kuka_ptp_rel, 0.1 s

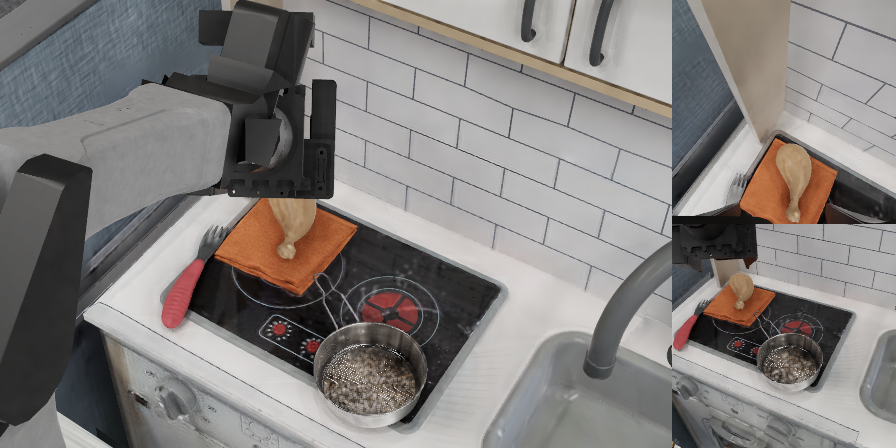R joints 9 92 63 -16 -14 -14, 402 97 104, 64 35 -69, 49 -87 1, 74. Camera -136 -314 776, 58 36 -73, 53 -85 0

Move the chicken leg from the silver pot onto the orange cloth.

GRIP(74.0)
